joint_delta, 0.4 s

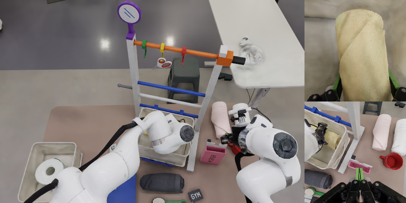R joints 25 -50 -10 -143 -12 123 10, 406 -323 349, 49 13 -86, 22 -97 -2, 0. L joints -53 32 5 -87 32 124 -145, 561 -77 83, 45 23 -86, 89 -24 40, 84. Camera 3 -10 1233, 55 0 -84, -1 -100 0

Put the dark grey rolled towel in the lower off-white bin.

L493491500503497485502499
